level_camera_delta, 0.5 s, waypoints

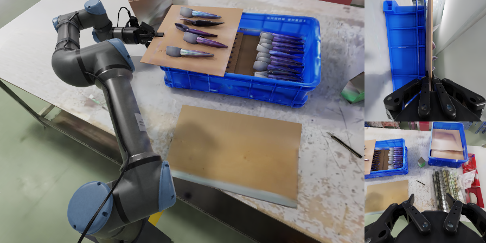R 489 339 196, 20 88 43, 91 -1 -41, 88. L -158 626 869, 98 -2 -18, -2 -100 0, 7. Camera 766, -9 83 54, 99 10 0

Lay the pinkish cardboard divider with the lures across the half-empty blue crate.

L500500501500500502493
